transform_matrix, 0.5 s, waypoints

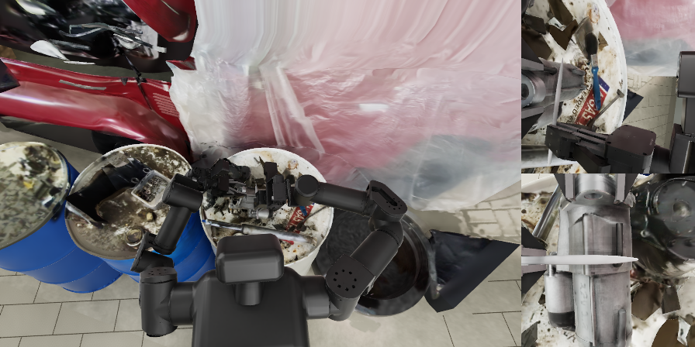R 380 -32 135, 15 35 -92, 6 -94 -34, 8. L 442 30 167, 3 -82 -58, -100 -4 0, 36. Camera -120 -28 1176, 53 -2 -85, -4 -100 -1
right matrix: 0.986 0.060 0.154 0.380 0.002 -0.938 0.348 -0.032 0.166 -0.342 -0.925 0.135; gripper: 0.008
left matrix: 0.026 -0.999 0.033 0.442 -0.578 -0.042 -0.815 0.030 0.816 0.002 -0.578 0.167; gripper: 0.036

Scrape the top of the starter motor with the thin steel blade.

right matrix: 0.987 0.051 0.152 0.379 -0.004 -0.940 0.340 -0.030 0.160 -0.337 -0.928 0.128; gripper: 0.000
left matrix: 0.026 -0.999 0.037 0.442 -0.574 -0.045 -0.818 0.030 0.818 -0.001 -0.575 0.167; gripper: 0.025
